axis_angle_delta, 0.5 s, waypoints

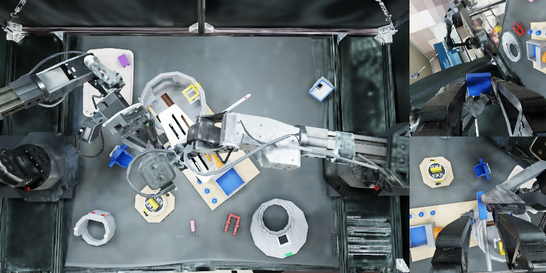R 36 75 270, -10 54 -83, 81 52 25, 25. L 33 96 269, -79 -57 -23, 33 -7 -94, 34. Camera 7 6 846, 10 -2 -99, 0 -100 2

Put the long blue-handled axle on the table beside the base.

right position: -0.1 0.0 0.0; rotation: -0.01 0.21 0.98 0.1; gripper: 0.0
left position: 0.0 0.0 0.0; gripper: 0.0
